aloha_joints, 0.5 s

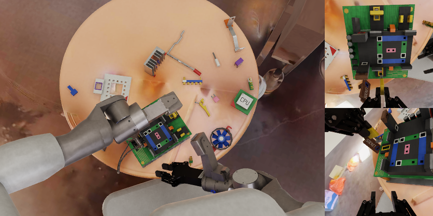R joints -20 25 -40 -79 39 -2 17, 211 -1 70, 45 74 -50, 42 -67 -62, 30. L joints -65 21 108 -90 -73 64 8, 316 51 140, 0 -2 -100, -96 -27 0, 7. Camera 113 32 1304, 22 -7 -97, -30 -95 0
[-1.132, 0.361, 1.890, -1.578, -1.268, 1.118, 0.144, 0.09, -0.351, 0.437, -0.692, -1.379, 0.687, -0.038, 0.299, 0.43]

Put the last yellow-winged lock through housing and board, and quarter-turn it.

[-1.185, 0.291, 2.026, -1.510, -1.354, 1.019, 0.167, 0.00, -0.343, 0.427, -0.696, -1.355, 0.683, -0.047, 0.304, 0.42]
